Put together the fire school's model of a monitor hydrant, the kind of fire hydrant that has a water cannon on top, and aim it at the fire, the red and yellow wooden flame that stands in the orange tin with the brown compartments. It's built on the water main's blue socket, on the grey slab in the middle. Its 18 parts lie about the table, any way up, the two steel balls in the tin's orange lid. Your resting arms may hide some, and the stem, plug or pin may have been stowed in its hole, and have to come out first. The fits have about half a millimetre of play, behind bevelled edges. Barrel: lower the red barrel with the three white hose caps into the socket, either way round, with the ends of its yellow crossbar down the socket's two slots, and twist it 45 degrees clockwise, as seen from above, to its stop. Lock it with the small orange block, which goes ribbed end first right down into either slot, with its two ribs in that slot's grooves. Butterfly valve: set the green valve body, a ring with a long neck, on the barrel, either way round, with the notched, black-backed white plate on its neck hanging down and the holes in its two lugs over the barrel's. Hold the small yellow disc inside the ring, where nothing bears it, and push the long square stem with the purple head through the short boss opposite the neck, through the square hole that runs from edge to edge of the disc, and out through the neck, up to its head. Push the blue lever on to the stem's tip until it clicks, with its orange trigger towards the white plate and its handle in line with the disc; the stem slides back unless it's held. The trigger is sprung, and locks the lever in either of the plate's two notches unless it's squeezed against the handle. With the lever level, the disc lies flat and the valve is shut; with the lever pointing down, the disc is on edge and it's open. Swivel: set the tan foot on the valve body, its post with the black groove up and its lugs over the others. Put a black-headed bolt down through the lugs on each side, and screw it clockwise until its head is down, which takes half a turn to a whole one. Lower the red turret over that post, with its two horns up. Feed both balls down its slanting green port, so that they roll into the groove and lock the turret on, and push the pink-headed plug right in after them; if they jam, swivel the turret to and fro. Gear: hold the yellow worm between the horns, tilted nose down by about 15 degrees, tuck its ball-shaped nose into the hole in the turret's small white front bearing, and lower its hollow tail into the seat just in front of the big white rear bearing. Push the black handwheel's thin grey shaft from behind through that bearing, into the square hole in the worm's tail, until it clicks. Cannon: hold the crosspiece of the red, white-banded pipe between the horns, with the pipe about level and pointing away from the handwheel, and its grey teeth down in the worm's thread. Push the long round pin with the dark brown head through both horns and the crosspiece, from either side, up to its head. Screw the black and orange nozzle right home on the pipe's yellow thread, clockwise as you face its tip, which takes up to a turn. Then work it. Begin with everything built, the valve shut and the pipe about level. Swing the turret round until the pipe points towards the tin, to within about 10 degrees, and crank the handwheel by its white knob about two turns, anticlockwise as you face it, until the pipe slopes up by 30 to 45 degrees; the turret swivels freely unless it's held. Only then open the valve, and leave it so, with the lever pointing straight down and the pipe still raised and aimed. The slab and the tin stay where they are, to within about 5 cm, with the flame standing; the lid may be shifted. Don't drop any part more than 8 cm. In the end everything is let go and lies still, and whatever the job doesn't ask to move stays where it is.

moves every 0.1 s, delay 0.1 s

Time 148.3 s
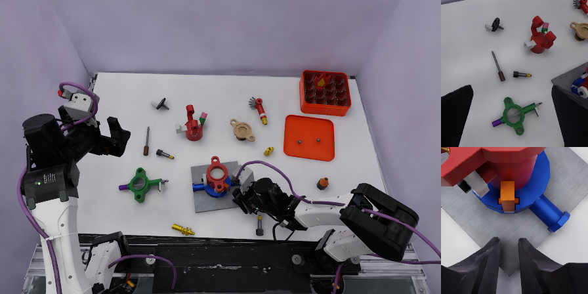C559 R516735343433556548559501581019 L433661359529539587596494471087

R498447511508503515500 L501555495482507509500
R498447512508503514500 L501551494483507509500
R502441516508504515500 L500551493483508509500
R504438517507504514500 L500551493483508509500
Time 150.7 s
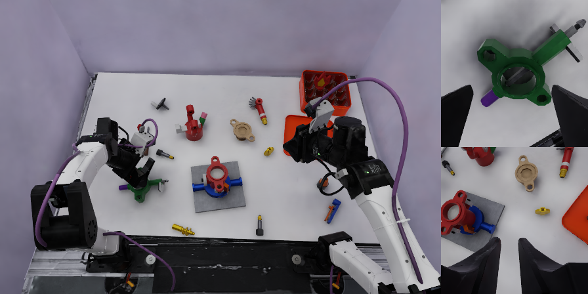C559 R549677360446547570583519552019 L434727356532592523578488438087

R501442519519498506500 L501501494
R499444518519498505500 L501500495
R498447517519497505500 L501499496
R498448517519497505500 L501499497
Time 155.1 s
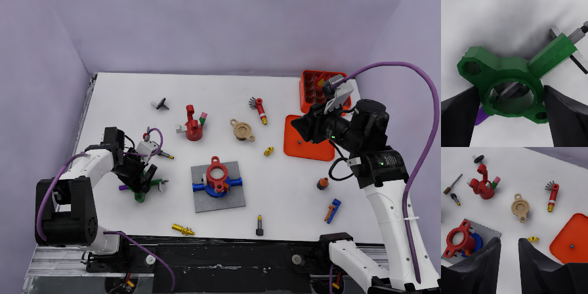C559 R552658367443531576582515555018 L436736353533592522576488436068

L500505501499500500460
L499496501
L500487501
L500474501
L500461501
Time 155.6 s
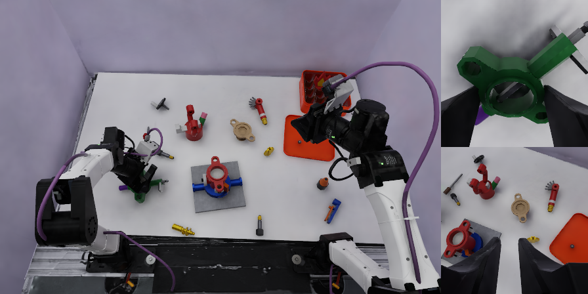C559 R552658367443531576582515555018 L436736353533592522576488437068

L499464503
L500472502
L500484498
L500490497
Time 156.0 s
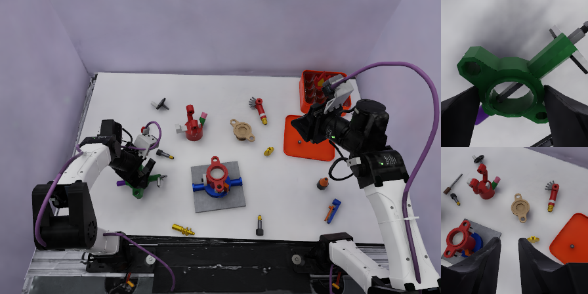C559 R552658367443531576582515555018 L436729354533592521576487437068

L500490500
L499490502
L500490504
L499492505
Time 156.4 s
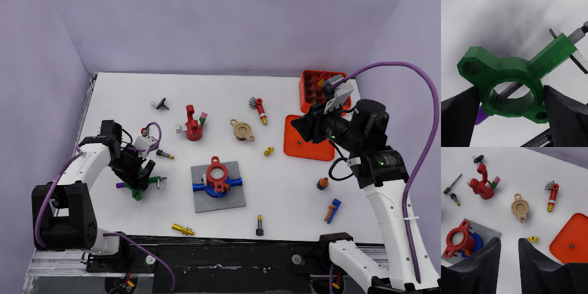C559 R552658367443531576582515555018 L436728352533592519576486437068

L499495503
hold
hold
hold
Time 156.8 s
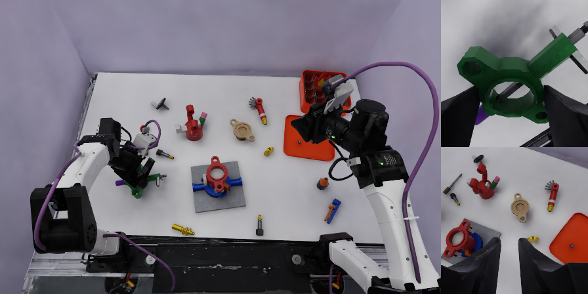C559 R552658367444531576582515555018 L436726353533592521576487437068

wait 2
L506489501
L512477501499500501490
L526464501498500502490
L538457500496499504490
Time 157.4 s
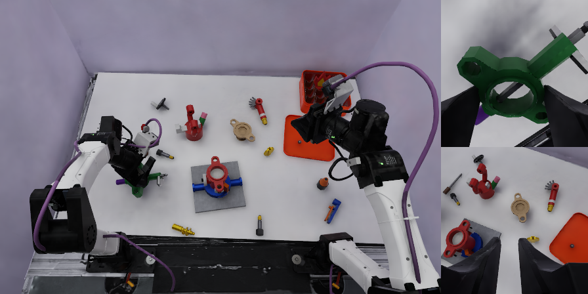C559 R552658367444532576582515555018 L437724354533592520576487436068

L548459495493497505490
L552464492491495507490
L547475491491493507490
L541486492490491508490
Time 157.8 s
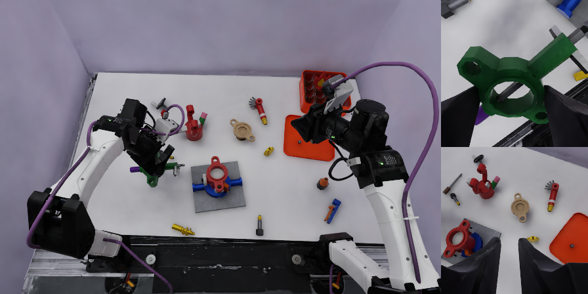C559 R552658367444532576582515555018 L454707356531593520572490432068

L534492494491490508490
L534494496493490509490
L537494499496492508490
L536496500498493508490
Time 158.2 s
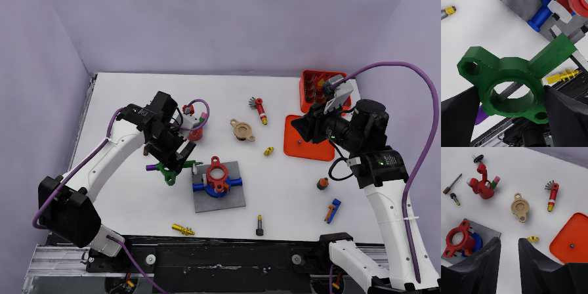C559 R552658367444532576582515555018 L468701355526595516575491434068

L537499501499493507490
L538501502499492507490
L532503503500493506490
L534506504501493506490
